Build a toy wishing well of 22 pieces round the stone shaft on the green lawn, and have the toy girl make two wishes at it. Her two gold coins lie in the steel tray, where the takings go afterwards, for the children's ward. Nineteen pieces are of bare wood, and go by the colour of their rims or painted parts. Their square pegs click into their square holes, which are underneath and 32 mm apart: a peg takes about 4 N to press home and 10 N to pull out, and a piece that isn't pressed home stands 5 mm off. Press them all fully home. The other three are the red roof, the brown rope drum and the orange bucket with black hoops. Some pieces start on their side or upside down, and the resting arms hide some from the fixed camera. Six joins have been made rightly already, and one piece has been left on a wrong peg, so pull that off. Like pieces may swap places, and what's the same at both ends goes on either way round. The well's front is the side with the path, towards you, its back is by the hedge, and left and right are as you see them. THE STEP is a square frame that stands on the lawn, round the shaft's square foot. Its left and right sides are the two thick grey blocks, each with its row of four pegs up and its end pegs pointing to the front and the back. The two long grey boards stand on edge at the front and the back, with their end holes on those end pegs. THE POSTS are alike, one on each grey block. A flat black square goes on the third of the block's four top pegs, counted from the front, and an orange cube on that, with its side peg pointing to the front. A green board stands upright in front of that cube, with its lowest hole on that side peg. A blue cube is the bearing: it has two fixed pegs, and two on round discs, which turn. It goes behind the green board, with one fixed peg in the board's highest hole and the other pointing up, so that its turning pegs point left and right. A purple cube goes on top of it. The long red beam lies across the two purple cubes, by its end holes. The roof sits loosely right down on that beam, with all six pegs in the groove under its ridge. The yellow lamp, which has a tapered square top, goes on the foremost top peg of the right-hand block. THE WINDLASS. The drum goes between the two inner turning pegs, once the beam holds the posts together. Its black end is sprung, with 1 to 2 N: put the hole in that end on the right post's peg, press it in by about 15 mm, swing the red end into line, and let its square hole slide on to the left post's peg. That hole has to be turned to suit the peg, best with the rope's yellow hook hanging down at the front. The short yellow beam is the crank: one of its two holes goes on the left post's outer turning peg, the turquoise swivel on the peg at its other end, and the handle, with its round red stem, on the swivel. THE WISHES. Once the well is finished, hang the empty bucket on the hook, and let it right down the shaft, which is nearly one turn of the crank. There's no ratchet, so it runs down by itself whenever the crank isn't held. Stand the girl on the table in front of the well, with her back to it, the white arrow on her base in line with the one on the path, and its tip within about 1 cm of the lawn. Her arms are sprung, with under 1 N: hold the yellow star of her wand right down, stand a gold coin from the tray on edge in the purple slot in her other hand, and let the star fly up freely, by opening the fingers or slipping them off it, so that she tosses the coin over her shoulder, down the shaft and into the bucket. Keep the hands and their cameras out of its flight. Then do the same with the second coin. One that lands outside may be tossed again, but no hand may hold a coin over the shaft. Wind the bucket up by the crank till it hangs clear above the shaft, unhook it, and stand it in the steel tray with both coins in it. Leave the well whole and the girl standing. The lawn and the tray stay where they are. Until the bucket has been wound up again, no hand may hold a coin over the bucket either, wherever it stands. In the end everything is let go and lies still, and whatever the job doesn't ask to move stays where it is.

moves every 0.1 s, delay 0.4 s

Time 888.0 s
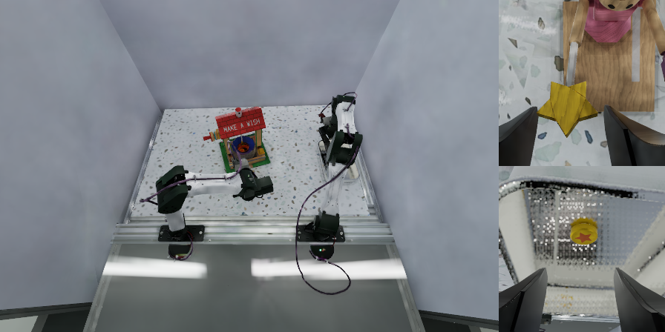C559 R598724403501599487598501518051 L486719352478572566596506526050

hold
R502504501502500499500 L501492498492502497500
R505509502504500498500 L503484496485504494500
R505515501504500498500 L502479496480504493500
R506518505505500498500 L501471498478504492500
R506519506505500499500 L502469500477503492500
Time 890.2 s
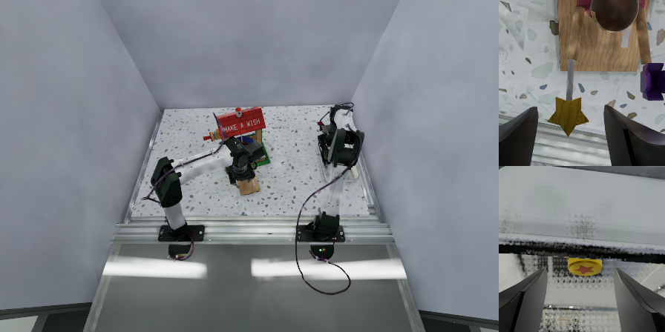C559 R599734399502599486599501517051 L486709355491596525597503526050

R500503500 L501489504
R499503500 L501491504
R499503500 L499493503
R499503500 L499493503
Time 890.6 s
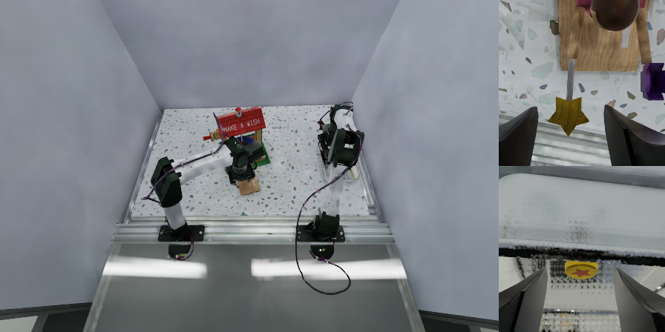C559 R599734400502599488598500518051 L486709355491596525597503526050

R499503500 L499493503
R500503500 L500493503
R499503500 L499493503
R499503500 L500493503
R499504499 L500493503
R499503499 L500493503
R499504499 L500493503
R499504499 L500493503
R499504499 L500494503
R499504499 L500495502
R499504499 L500497501
R499503499 L500497500
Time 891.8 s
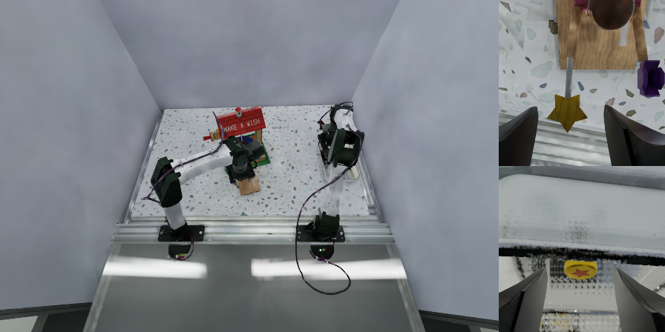C559 R599734400502599488598500518051 L486708356492597525597502525050

R499503499 L500498500
R499503499 L500498500
R499503499 L500498500
R499503499 L500498500
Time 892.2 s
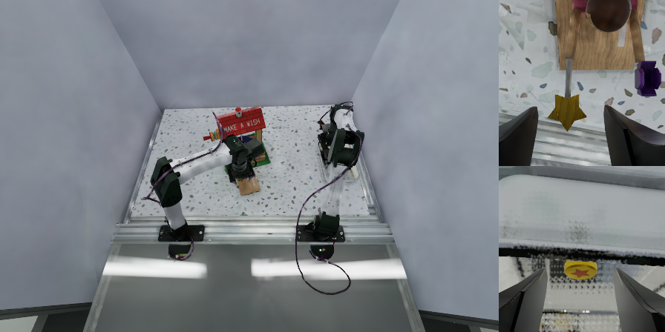C559 R599734400502599488598500518051 L486707356492597525597502524050

R499503499 L500498501
R500503499 L500498500
R500502499 L500498500
L500498500
L500498500
L500498500
R500500500500500500495 L500498500501500499495
R500500500500500500495 L500498500501500500495
R500500500500500500494 L500498501501500500494
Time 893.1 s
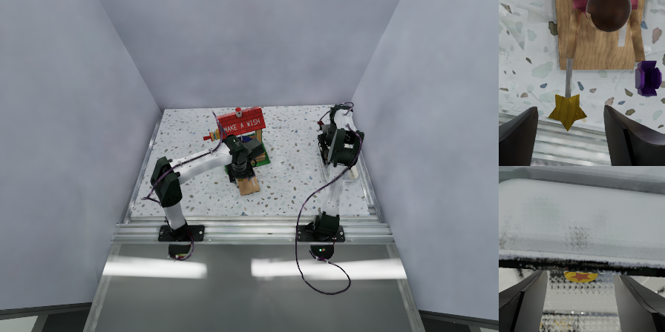C559 R599735400502599487598500518051 L486707356492597525597502524050

R500500500500500500494 L500498500501500499494
R500500500500500500495 L500498500501500499495
R500500500500500500494 L500498500501500500494
R500500500500500500494 L500498500501500500494
R500500500500500500494 L500498500501500499494
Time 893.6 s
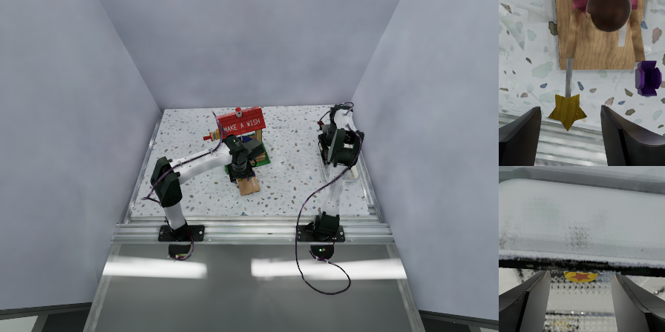C559 R599735400502599487598500518045 L486707356492597525597502524044

R500500500500500500494 L500498501501500499494
R500500500500500500494 L500498500501500500494
R500500500500500500494 L500498501501500499494
R500500500500500500494 L501498500501500499494
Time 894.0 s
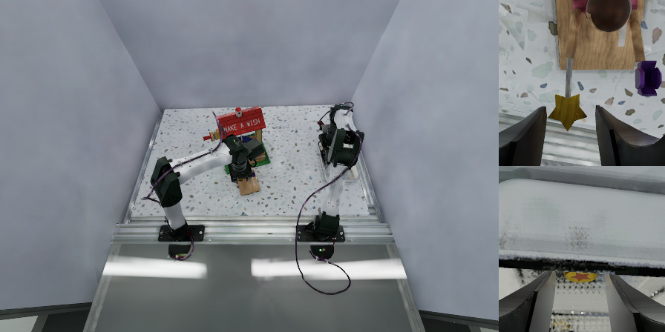C559 R599735400502599487598500518037 L486707356492597525597502524035

R500500500500500500494 L502498501501500499494
R500500500500500500494 L501498501501500499495
R500500500500500500494 L502498501501500499495
R500500500500500500495 L502498501501500499507
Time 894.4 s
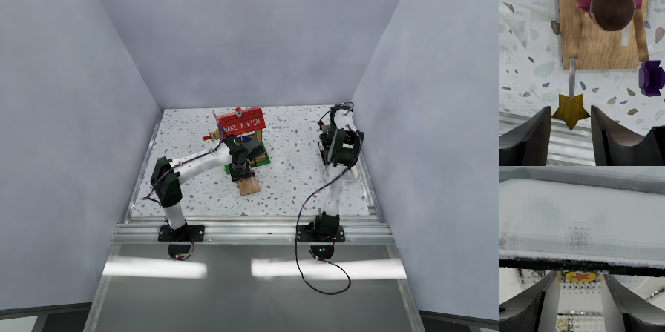C559 R599735400502599487598500518030 L486707356491597524597503524029

R500500500500500500495 L502498501
R500500500500500500507 L502498501
L502498502
L502498501
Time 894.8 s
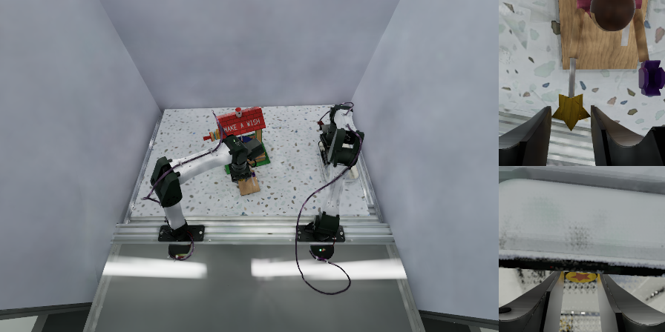C559 R599735400502599487598500518025 L486707356491597524597503524028

L502498501
L502498501
L502498501
L502498501
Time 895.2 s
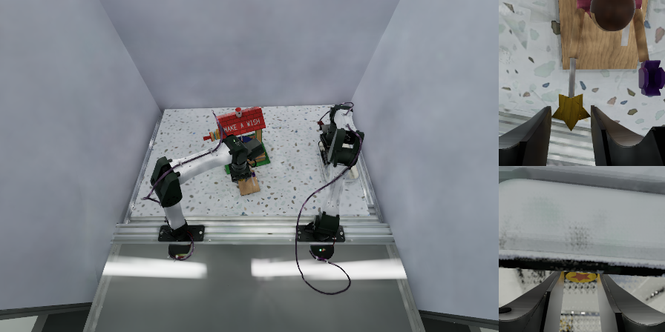C559 R599735400502599487598500518025 L486707356491597524597503524028

L502498501
L502498501
L501498501
L501498501
L501498501
L501498501
L501498501
L501498501
L501498501
L501498501
L501498501
L501498501
L501498500
L501498501
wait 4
R497489496497500502500 L501500503506500500500
R494479491495499503500 L501502506511499500500
R482458498500495507500 L501505506516498501500
R470442501506491511500 L500508506519497503500
R451432509516484517500 L501512503521496504500
R434426514524478522500 L501514504522496504500
R418419514531472525500 L500517504522496504500
R409418512535468527500 L499519504522496504500
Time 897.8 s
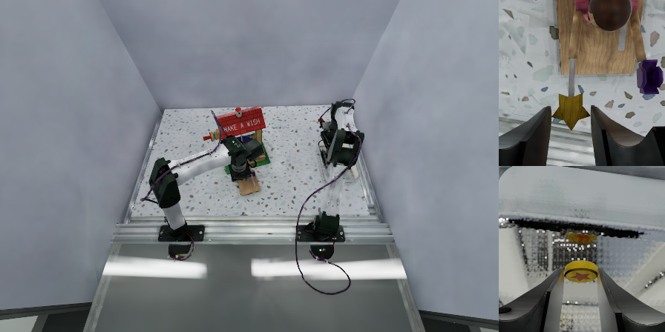C559 R598729401500599488598502519025 L486706356492595530597501524029

R403434504534464529500 L499523503521496506500
R400448501532462530500 L498528502520497507500
R398464494530460531500 L497528502518497507500
R396470490529459532500 L496528501515498507500
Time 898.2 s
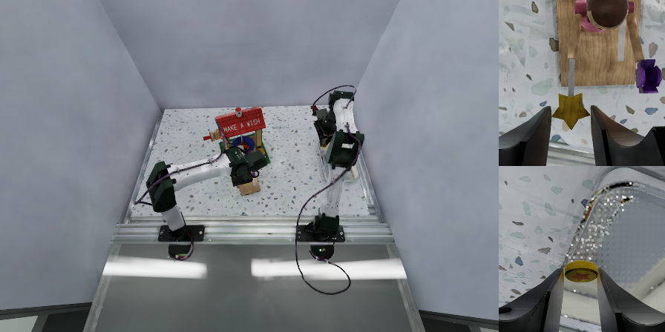C559 R583711406483598507591513539025 L486708355489588546597500523029

R397475480528459533500 L496527501512498507500
R399475474528458535500 L495528500510499507500
R404476463528459537500 L494527499507499507500
R408477456527460538500 L494526498504499507500
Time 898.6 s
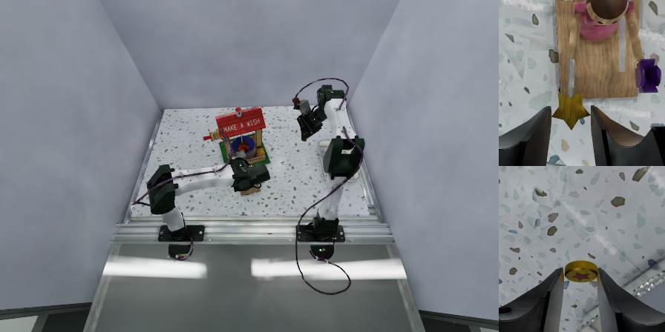C559 R556699404454587519567520572025 L487711353486579559597500523029

R416479447526461539500 L494524498502499506500
R421478442525462541500 L494523498501499506500
R435483439523466539500 L493523499501499506500
R446488438520470537500 L493523498501499506500
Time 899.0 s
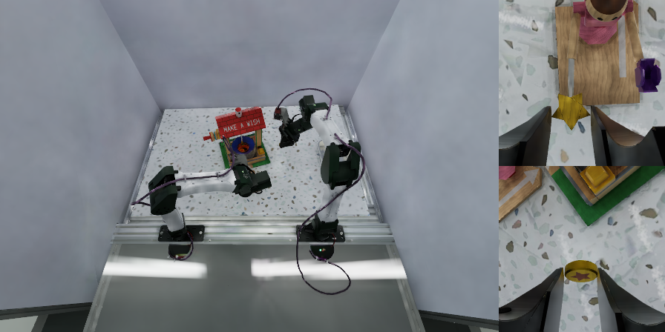C559 R528699394426566509529520594025 L487713353484574565597500523029

R462498448515477530500 L493523498501499506500
R473506458512482523500 L493523498501499506500
R485510473506489515500 L493523499501499506500
R493513481501494508500 L493523499501499506500
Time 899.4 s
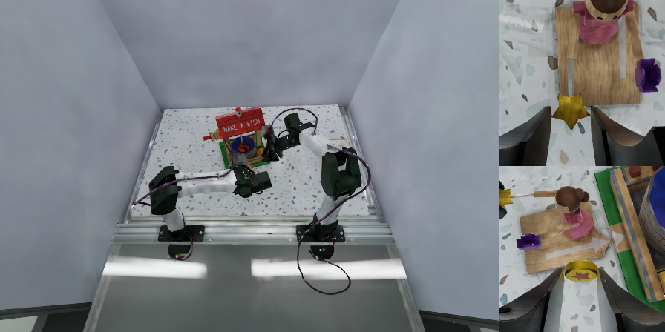C559 R507702376409541489491508599025 L487713353484574566597501523029

R496504488500496506500 L493520499501499505500
R496500490499496505500 L493516499500499505500
R496497490498496505500 L493515499501499505500
R497498489497496505500 L493514499501499505500
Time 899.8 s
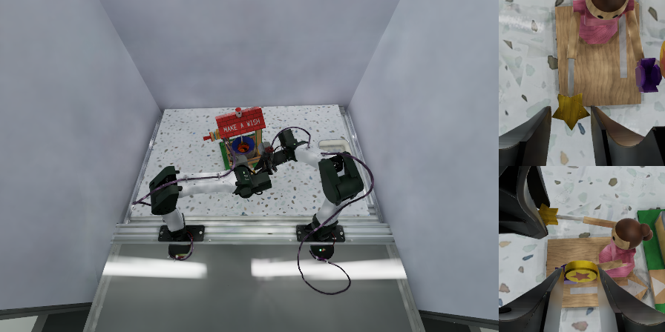C559 R500708364406527478477500597025 L487714353484574566597501523029

R497498489497497504500 L493514499501499504500
R497498489497497504500 L493514499500499504500
R497498489497497504500 L493514499500499504500
R497498489497497504500 L493514499500499505500
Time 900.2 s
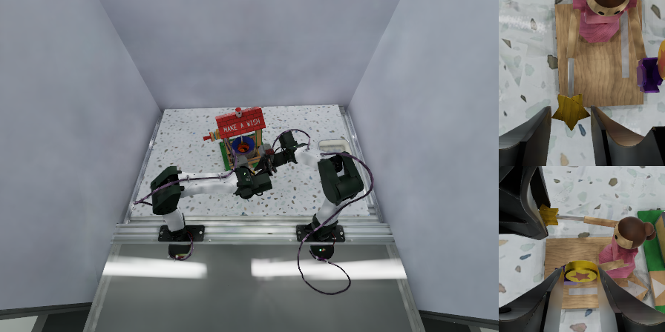C559 R500709364406527478476498597025 L487715353483574566597502523029

R497498489497496504500 L493514499500499505500
R498498488497496503500 L493514499500499505500
R498498488497496503500 L493514499501499505500
R498497488496497503500 L493514499501499504500
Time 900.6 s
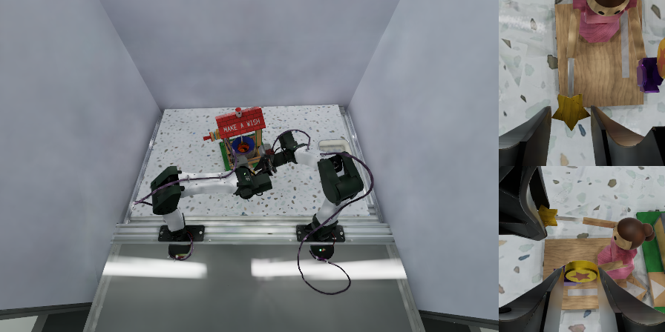C559 R500709364406526478477497597025 L487715353483573566597502523029

R497497489497497503500 L493513499500499504500
R497497489497497503500 L493511499500499504500
R497497489497497503500 L493509499500499504500
R497497489497497503500 L493509499500499504500
